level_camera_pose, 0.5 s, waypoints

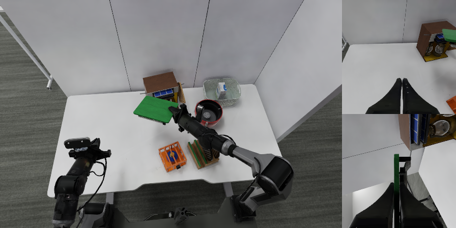R 8 761 472, -63 22 74, -2 95 -30, 6. L -280 726 305, 4 52 85, 100 -5 -1, 0. Camera 1035, 0 86 51, 100 0 0
R502690368437522574498595470006 L430681326504552585600495499000

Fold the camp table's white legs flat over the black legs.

R507692361439543566538590478000 L428687323501563578600499500000
